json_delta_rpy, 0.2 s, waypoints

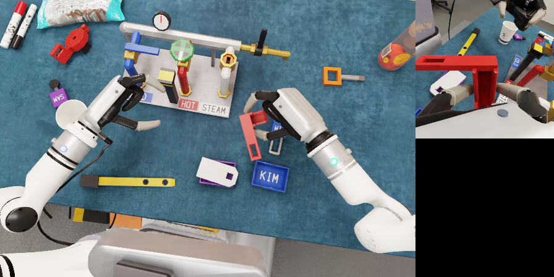R 310 -105 169, -25 84 -48, 88 40 24, 26, tips -4 72 125, -2 122 131, -9 86 77, -27 85 72, -46 91 69. L 301 76 203, 4 -98 -18, 99 1 16, 54, tips -2 59 136, -1 134 144, 10 86 85, 28 87 81, 46 93 78. Camera 127 -52 755, 22 4 -97, 15 -99 -1

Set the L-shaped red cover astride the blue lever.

{"right": {"position": {"x": -3.2, "y": 53.5, "z": 29.4}, "rotation": {"roll": 14.8, "pitch": 6.0, "yaw": -0.3}, "grip": 0.00, "thumb": {"thumb_x": 0.0, "thumb_y": -0.2, "thumb_z": 0.1}, "index": {"index_x": 0.0, "index_y": -0.1, "index_z": 0.0}}, "left": {"position": {"x": 1.3, "y": 0.7, "z": -0.3}, "rotation": {"roll": 0.1, "pitch": -0.5, "yaw": 0.3}, "grip": 0.53, "thumb": {"thumb_x": 0.0, "thumb_y": -0.1, "thumb_z": 0.0}, "index": {"index_x": 0.0, "index_y": 0.1, "index_z": 0.0}}}
